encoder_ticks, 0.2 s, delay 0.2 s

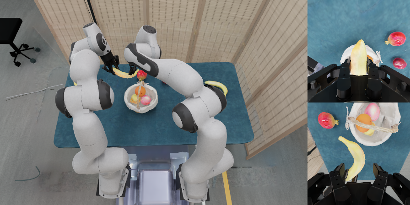R joints 24 19 8 -93 19 122 66, 564 167 331, -1 37 -93, -100 -4 0, 64. L joints 8 20 1 -96 -17 100 -87, 592 277 266, -21 -31 -93, 84 -55 0, 29. Camera -168 0 1268, 47 1 -88, 4 -100 1
2325,2263,2141,987,2266,3431,2796,64,2144,2281,2058,961,1860,3188,1053,29

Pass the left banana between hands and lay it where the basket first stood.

2332,2293,2146,973,2271,3467,2771,64,2143,2281,2059,961,1859,3188,1053,0
